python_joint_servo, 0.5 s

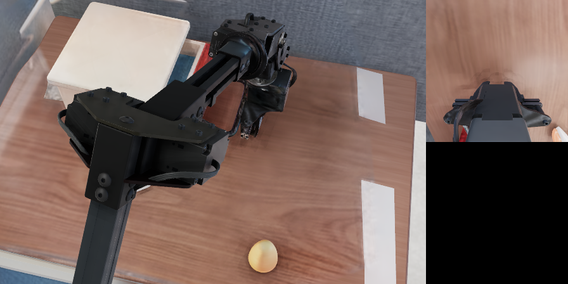R joints -10 40 -14 3 64 84, 417 -71 26, -3 0 -100, -100 7 3, 21. Camera 13 -118 612, 51 13 -85, 25 -97 0
arm.servo_j([-0.172, 0.704, -0.246, 0.048, 1.123, 1.473])
arm.gripper.move(0.021)

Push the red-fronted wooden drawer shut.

arm.servo_j([-0.083, 0.674, -0.225, 0.051, 1.117, 1.538])
arm.gripper.move(0.020)
